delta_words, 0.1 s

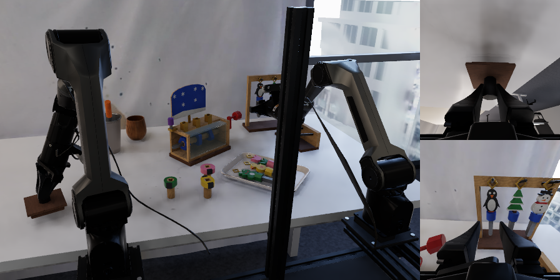R 203 401 1277, -26 10 96, 96 -1 27, 39. L -404 457 744, -36 90 -23, 52 -2 -86, 26. Camera 528, 0 40 92, 100 0 0

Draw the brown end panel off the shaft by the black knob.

R right 0 open 1 L right 2 down 14 away 2 ccw 1 tipleft 1 close 26
